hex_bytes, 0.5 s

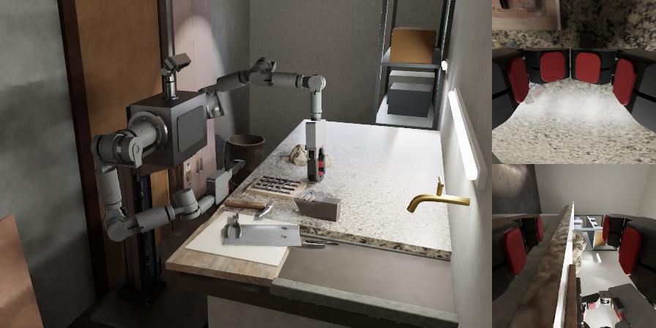R -26 787 2000, 41 0 91, 1 -100 0, 106. L 315 795 1906, 4 98 -19, 45 15 88, 0. Camera 798, 0 34 94, 100 0 0

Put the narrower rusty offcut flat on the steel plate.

80080080080080080000781B81F8397FD7FF7E4FFF
